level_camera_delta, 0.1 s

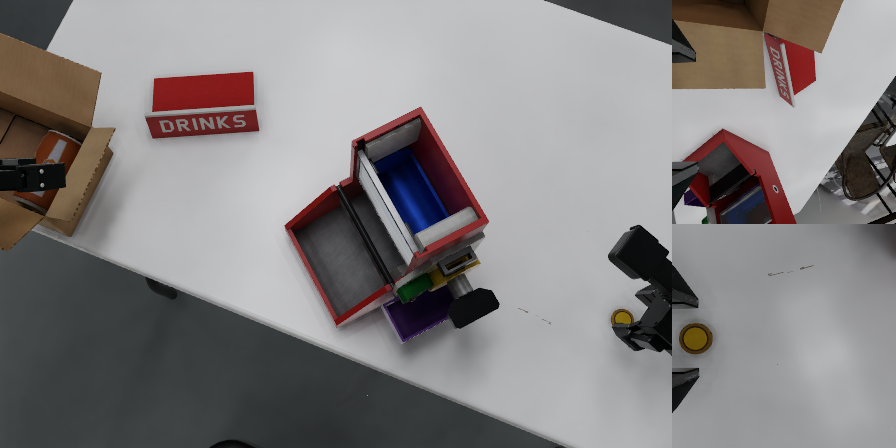R 384 1022 147, -16 98 14, 63 0 77, 48. L -328 866 287, 75 60 27, 66 -68 -31, 77. Camera 1075, 0 97 25, 100 0 0

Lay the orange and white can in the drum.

R500500500500500500499 L463501507500500511499
